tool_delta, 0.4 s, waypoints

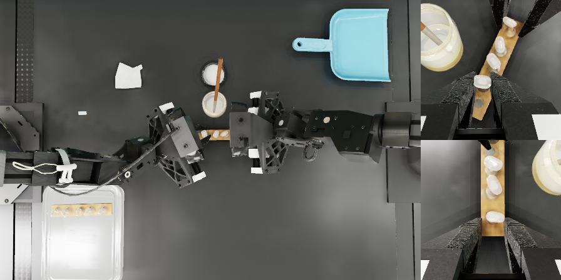R 54 764 36, -54 84 0, -1 0 100, 20. L -22 740 36, 67 68 31, 42 0 -91, 9. Camera 778, -1 100 3, 100 1 0

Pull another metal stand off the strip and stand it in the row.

R500500500500500500480 L498523487526501474493
